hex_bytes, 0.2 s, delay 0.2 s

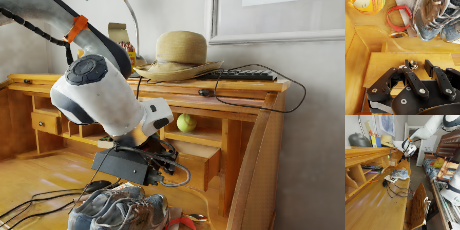R -19 256 570, 34 75 57, -86 0 52, 40. Camera 452, 0 20 98, 100 -1 0

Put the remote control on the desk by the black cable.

79F9726F27E88377ED078
